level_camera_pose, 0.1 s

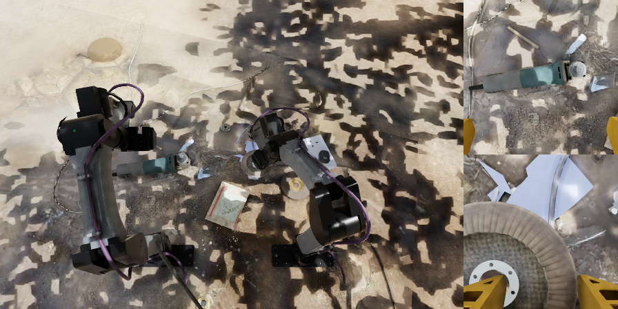R 101 834 428, -13 95 30, 84 -5 54, 47. L -296 621 379, -1 88 47, 100 1 2, 93. Camera 926, -2 88 47, 100 2 0
R525709357487595530584495554047 L426655345499588547600501502093

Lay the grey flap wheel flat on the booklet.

R512706343479594527572496569034
